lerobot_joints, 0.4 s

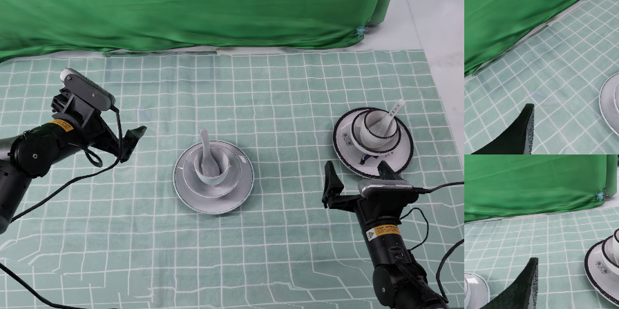R joints 10 61 -10 6 -38 2, 296 -258 182, 97 9 -24, 6 -99 -14, 98. L joints -12 76 -62 -23 32 44, 372 174 249, 68 -36 -63, -58 -80 -16, 98. Camera -12 -10 885, 43 -3 -90, -1 -100 2
{"right_j1.pos": 10.1, "right_j2.pos": 60.6, "right_j3.pos": -9.6, "right_j4.pos": 5.8, "right_j5.pos": -38.1, "right_j6.pos": 1.9, "right_grip.pos": 100, "left_j1.pos": -12.2, "left_j2.pos": 76.1, "left_j3.pos": -61.9, "left_j4.pos": -23.4, "left_j5.pos": 32.0, "left_j6.pos": 44.2, "left_grip.pos": 99}

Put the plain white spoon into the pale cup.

{"right_j1.pos": 4.1, "right_j2.pos": 56.7, "right_j3.pos": -8.8, "right_j4.pos": 3.0, "right_j5.pos": -33.8, "right_j6.pos": 3.5, "right_grip.pos": 100, "left_j1.pos": -12.2, "left_j2.pos": 76.1, "left_j3.pos": -61.9, "left_j4.pos": -23.4, "left_j5.pos": 32.0, "left_j6.pos": 44.2, "left_grip.pos": 100}
